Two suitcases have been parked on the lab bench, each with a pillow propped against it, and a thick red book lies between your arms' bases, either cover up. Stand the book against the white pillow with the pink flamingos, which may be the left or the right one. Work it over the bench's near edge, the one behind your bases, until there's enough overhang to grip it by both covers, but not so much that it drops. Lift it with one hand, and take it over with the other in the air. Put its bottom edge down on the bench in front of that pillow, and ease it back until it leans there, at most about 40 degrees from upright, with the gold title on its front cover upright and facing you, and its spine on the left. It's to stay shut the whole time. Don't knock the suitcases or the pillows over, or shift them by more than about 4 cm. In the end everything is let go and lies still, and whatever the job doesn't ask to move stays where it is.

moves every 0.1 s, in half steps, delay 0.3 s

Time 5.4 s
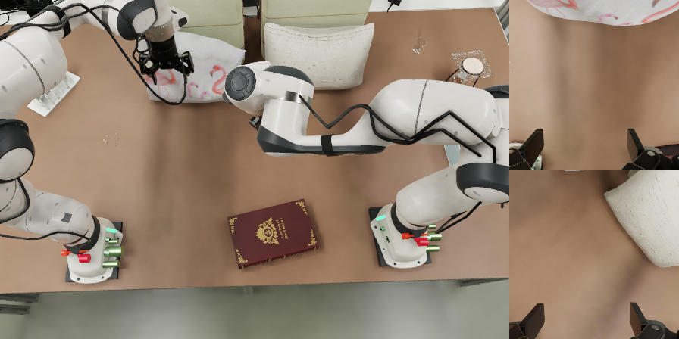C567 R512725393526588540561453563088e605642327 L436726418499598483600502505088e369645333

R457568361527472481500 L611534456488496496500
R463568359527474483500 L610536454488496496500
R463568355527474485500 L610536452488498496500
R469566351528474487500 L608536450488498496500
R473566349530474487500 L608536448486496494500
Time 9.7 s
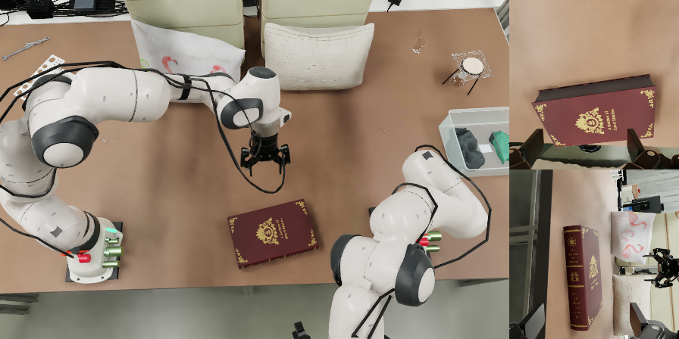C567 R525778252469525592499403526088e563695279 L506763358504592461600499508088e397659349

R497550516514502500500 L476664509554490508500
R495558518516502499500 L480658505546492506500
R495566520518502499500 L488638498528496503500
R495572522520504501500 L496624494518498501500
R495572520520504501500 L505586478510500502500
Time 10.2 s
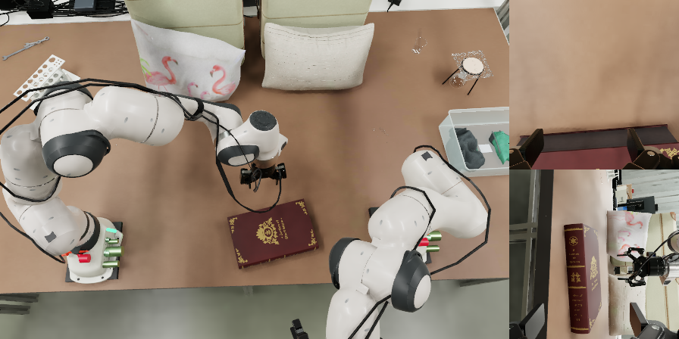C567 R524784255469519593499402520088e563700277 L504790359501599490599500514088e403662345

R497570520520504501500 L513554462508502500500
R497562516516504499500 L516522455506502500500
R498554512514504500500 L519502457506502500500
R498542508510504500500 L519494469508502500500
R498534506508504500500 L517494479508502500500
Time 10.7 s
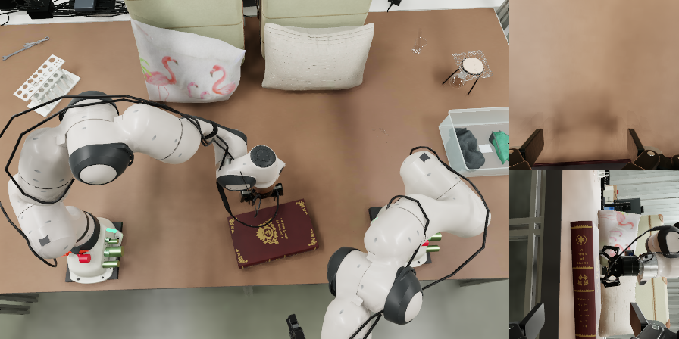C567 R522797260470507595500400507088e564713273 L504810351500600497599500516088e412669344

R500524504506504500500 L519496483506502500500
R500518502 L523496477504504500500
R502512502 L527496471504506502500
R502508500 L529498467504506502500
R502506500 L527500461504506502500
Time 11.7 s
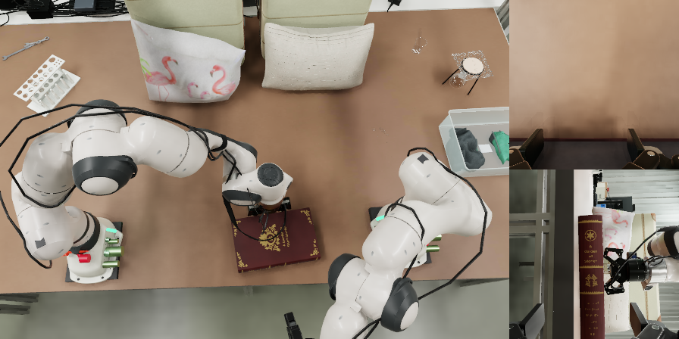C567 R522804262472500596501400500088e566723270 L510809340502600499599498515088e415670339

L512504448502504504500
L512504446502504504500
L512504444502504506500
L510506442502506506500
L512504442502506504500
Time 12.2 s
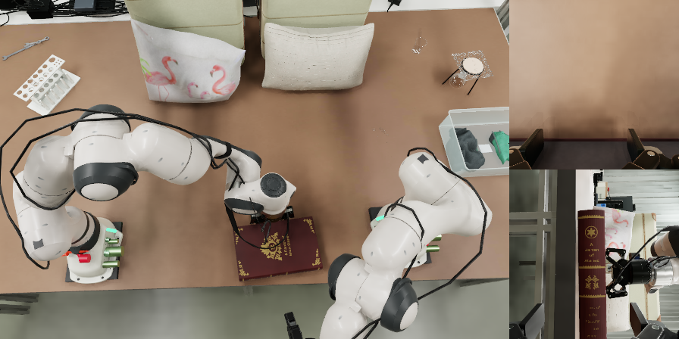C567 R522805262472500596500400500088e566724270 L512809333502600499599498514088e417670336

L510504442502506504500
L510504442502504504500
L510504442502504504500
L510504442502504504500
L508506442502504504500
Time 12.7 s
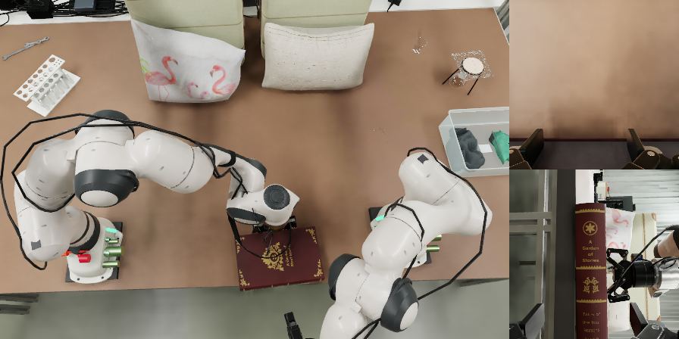C567 R522805262472500596501400500088e566724270 L514809325502600499599498512088e418671333

L506506446
L506506450
L505504462
L503504472
L503504482
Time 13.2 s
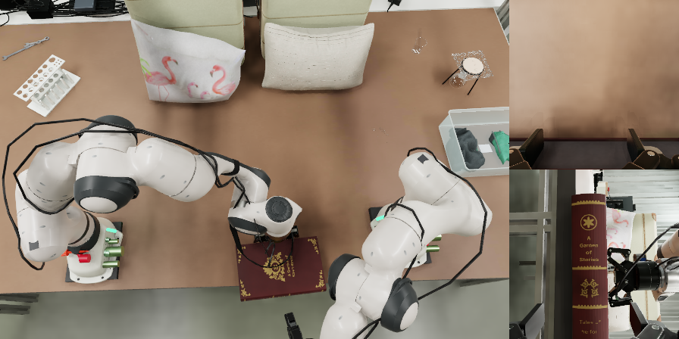C567 R522805262472500596500400500088e566724270 L515809317502600499599498511088e419672330

L501504484
L501504484
L502504486
L502504486
L502504490
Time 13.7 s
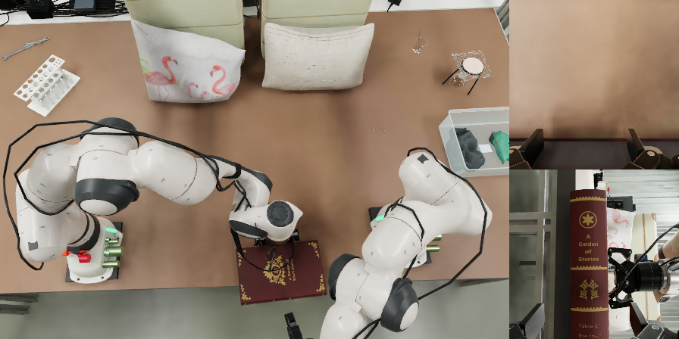C567 R522805262472500596500400500088e566724270 L515809314502600499599498511088e420672329

L500504492
L500502494
L500502494
L500502496
hold
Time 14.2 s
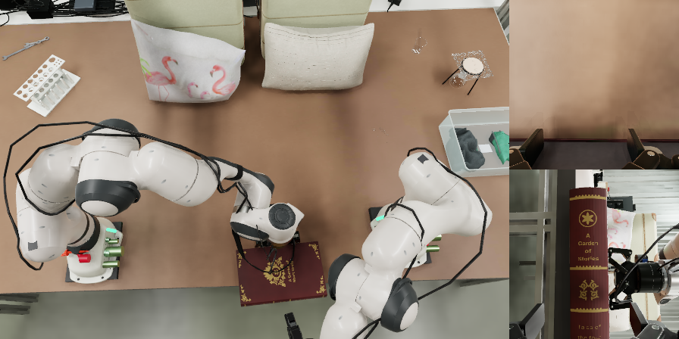C567 R522805262472500596500400500088e566724270 L515809313501600500599499510088e420673329

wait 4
R498500512 L498498506
R497500520 L496498514
R491500540 L493486532
R490500558 L492476552
R486498571 L484444569500500494500
R485494577 L479414585500502490500
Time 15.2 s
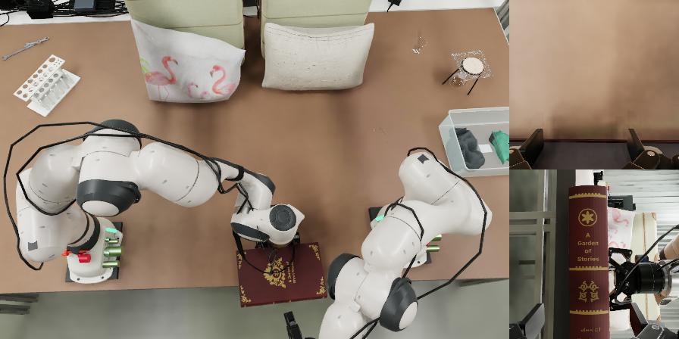C567 R521805264473499596500400499088e565723271 L515810313501600500599499510088e420672329

R484494565496494502500 L463386595499504484500
R486492553494492502500 L445370600499504480500
R491492530494492502460 L424376605501504474500
R495492516494492502460 L406388609501504472500
R496494506494492502460 L390404612503504470500
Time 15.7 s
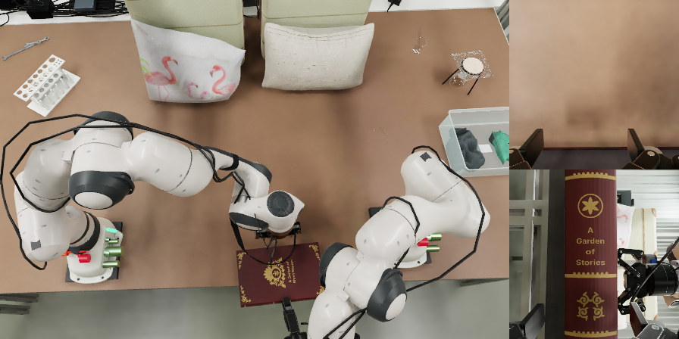C567 R519806274475497597499400497088e560721276 L516802321505600499599496510088e415668332

R498496504494492502460 L382416616503504470500
R496498504494494502460 L378422618505504468500
R496498504494494502460 L376424620505504468500
R496488504494496502460 L374426622509504468500
R496476504494498502460 L374426624511504470500
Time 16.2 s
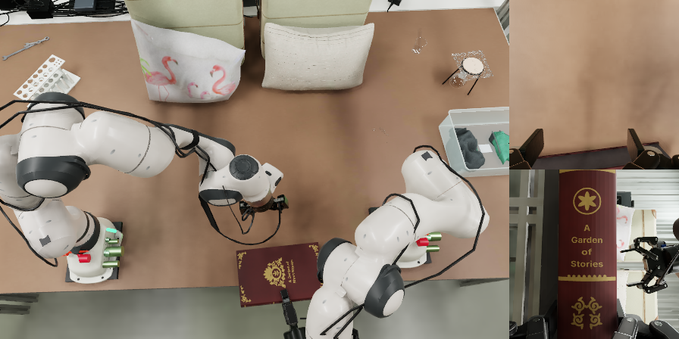C567 R519805277474497596499400497055e558718278 L506784336521598495598479508088e396654333

R496440506496500502460 L374426626515502469500
R498406504 L376426626515502469500
R497360520 L378426624515500469500
R499318538504504502490 L376426622513500472500
R497302574508508502490 L376424620511502472500
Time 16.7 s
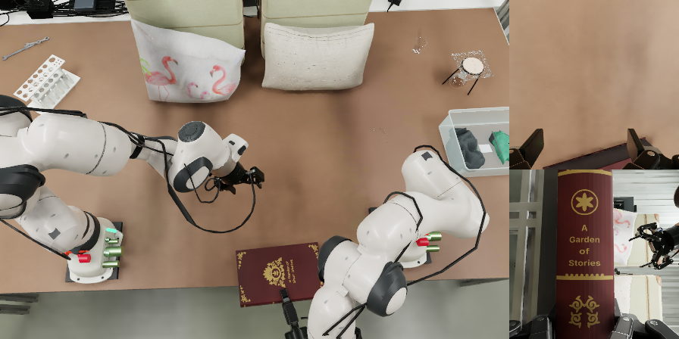C567 R518804277470501596499400500052e558713279 L491773352540591490592461507088e379646324

R494300606510510502490 L378424616509502470500
R491318636512510500490 L380424612507502470500
R489336654512512498490 L380426608505500468500
R490354660510512498490 L384428604505500466500
R492360660510512498490 L387428602505500464500
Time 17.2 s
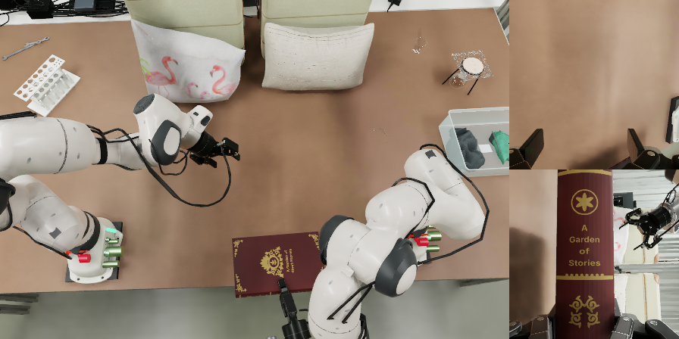C567 R515783285473504596501400504052e557694289 L476761372555583492583445503088e366643314

R491364656508512498490 L397430598505500458500
R489362650508510498490 L409432593504502450500
R485364649508510498490 L433442578504502446500
R481364647510508498490 L452450568504502444500
R473366649510508500490 L478462553502502444500
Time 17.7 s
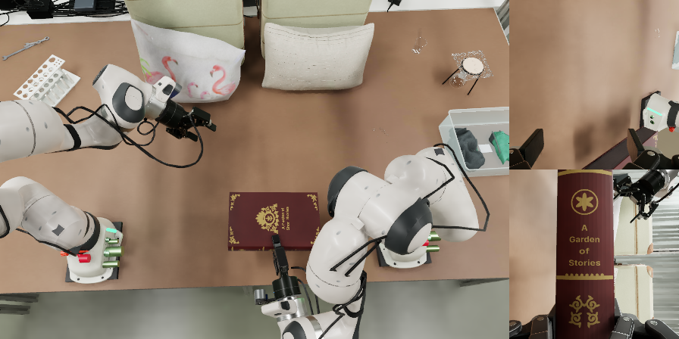C567 R511766315482503598501400504052e560673308 L460749390571570489570429502088e357643312

R469370649510508500490 L496474546502500444500
R465376651510508500490 L508482544502500444500
R465380651512508500490 L510488544502500444500
R463386651512508500490 L510490546502498446500
R461392651512508500490 L508492548504498446500
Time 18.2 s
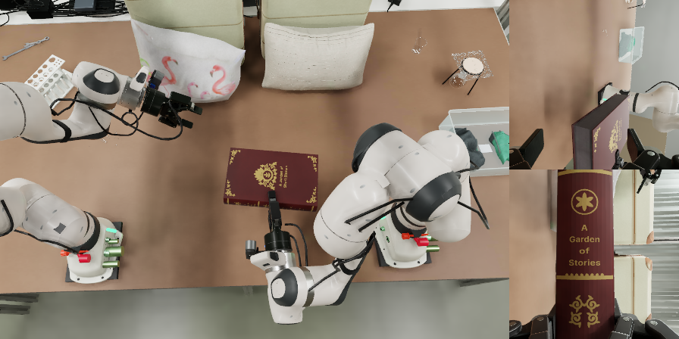C567 R509754345491505599500400505052e571658321 L456739397589542483542409501088e357643318

R461402635510508500490 L504494548504496454500
R460408619510506500490 L500496548505494460500
R465418583510504500490 L494496544505492472500
R466424553512502500490 L489496540505490478500
R467428521512498502490 L483496537506490486500
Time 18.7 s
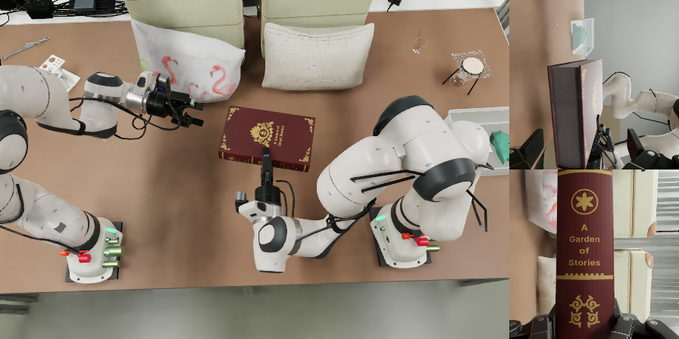C567 R505746376499505600500400505052e579652330 L461737398597511478511401502088e364644334

R466428501512496502490 L479494533506488490500
R466428493512496502490 L477494531506488494500
R468428493512496502490 L477494529506488496500
R470428493512498502490 L477494529506488496500
R470428493512498502490 L479496523504490496500
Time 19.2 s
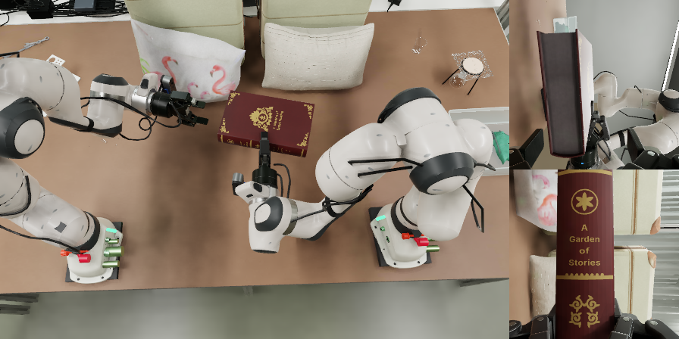C567 R505745386501505600500400505052e580652333 L463737400597501476502400503088e368647342

R474434493510498502490 L484496513502494498500
R484448493510500502490 L492500500
R492470492506502500490 L498500494
R500492496 L500500492
R502508498 L502498494
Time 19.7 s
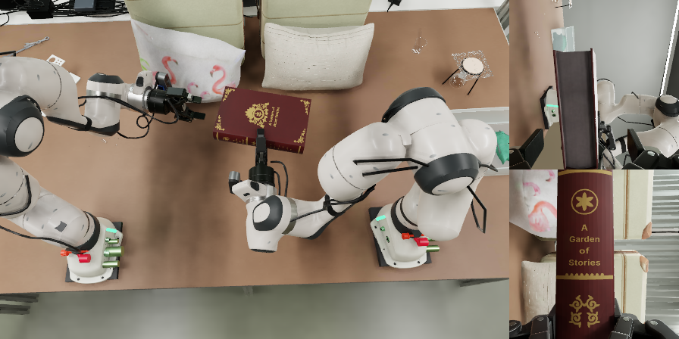C567 R501739386499502600500400502052e582651332 L460736404598500481500400500088e367647342

R502514502 L502496496
R502514502 L502496496
R502512502 L502496498
R502510502 L502496498
R502508502
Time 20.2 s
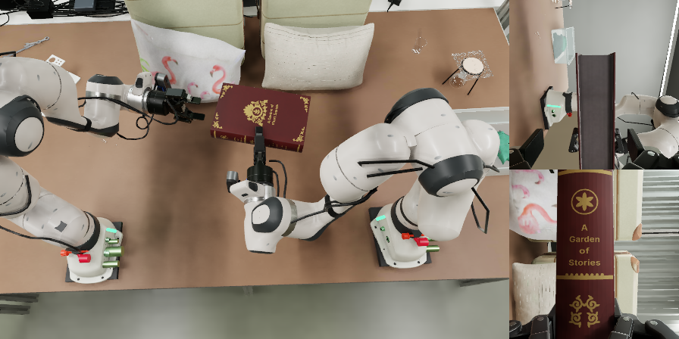C567 R501735385499500600500400500052e582650332 L460737404598499481500400501088e367647342

R500504502
hold
hold
hold
hold
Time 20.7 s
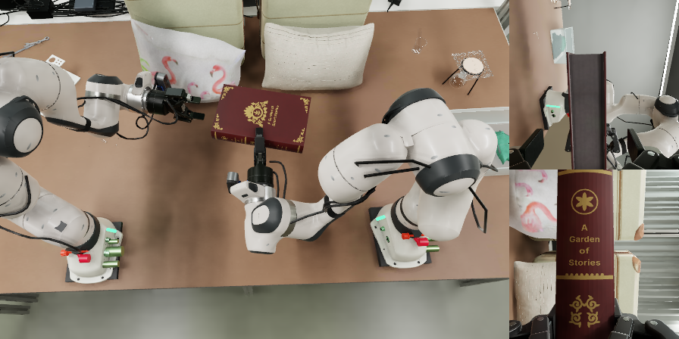C567 R501736385499500600499400500052e582651332 L460736404598499481499400500088e367647342

R504502502
R504502502
R504502500
hold
hold
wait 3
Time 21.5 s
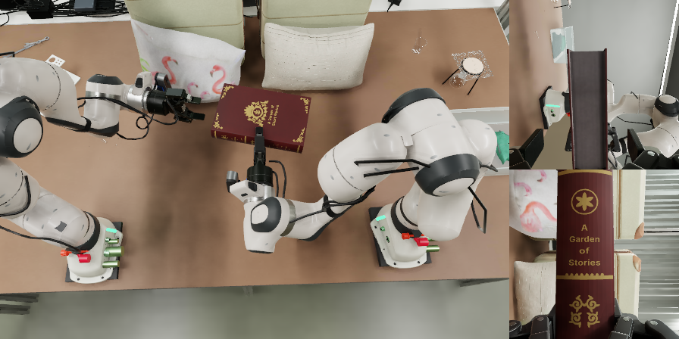C567 R501736385500500600500400500052e581651332 L460736404598499481499400501088e367647342

L510502500
L518502497
L540500495
L558500494
L570498494
L576498495498502500500
L578500499
L576504503
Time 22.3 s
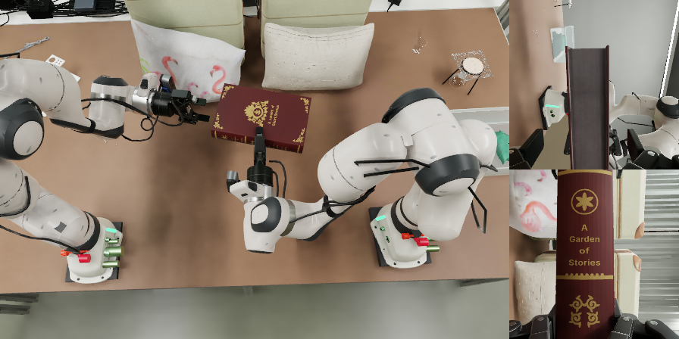C567 R501736385500500600500400500052e581651332 L466736402598500481500400501088e368647341

L564508508
L552512510
L534512513498500500460
L521512515498500500460
L513512516498500500460
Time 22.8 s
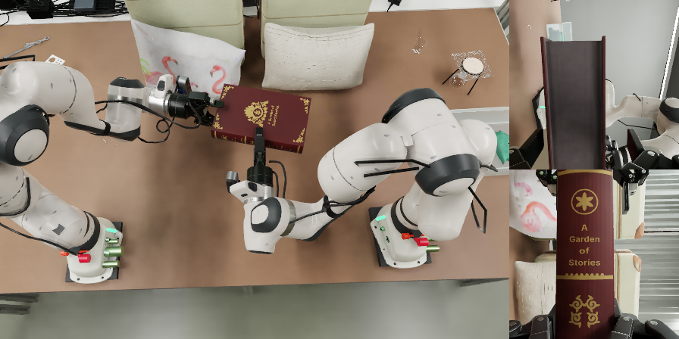C567 R501736385500500600500400500052e581651332 L478734399598500480500400502088e371647341

L511512516500500500460
L511510516500500500460
L510506514500500498460
R498504500502498504490 L510502512502500504460
R496506500502498510490 L508500512502500508460
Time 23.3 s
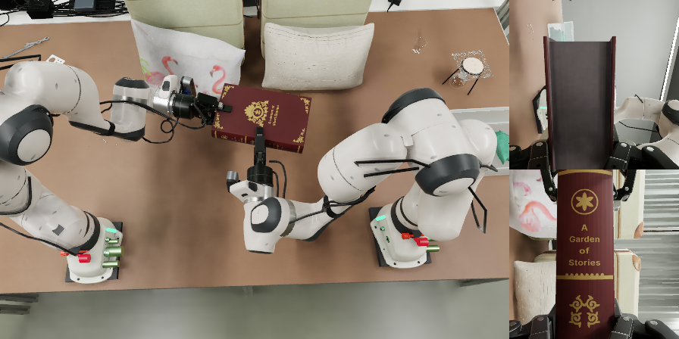C567 R501736385501500600500400500052e581651332 L481735399598500480501400503053e373647342

R492514498507498524490 L506496510507500524460
R488520498509498538490 L502492508509500536490
R482522497514498552490 L500484504514500552490
R474522497518496561490 L496476502518500561490
R464522495520496567490 L492474500520500565490
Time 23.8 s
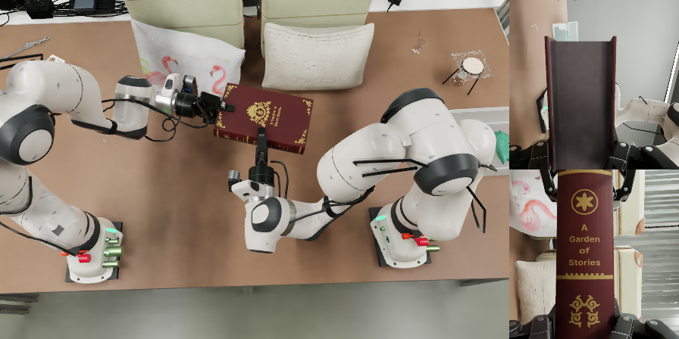C567 R503738386502500600506400500052e580651332 L483737400598505480506400503052e373647341

R460524497520496567490 L490476500520500567490
R456526498520498567490 L490482500520500567490
R454528500520498567490 L492486500520500567490
R452528504520500567536 L494490502520500567490
R452526506520500567536 L498494504520500567490
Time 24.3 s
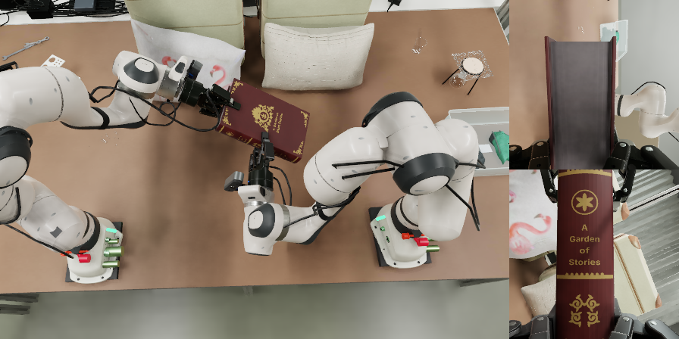C567 R502743386504493600543410492052e572657334 L485733400588543480543410495052e368644329

R450524508520500567536 L500496504520502567490
R456532508518502567528 L502494508520502565490
R458542493516502567520 L506490514518500563490
R457554479514502566512 L509484516516500563490
R448568450512500564500 L509478520514500562490
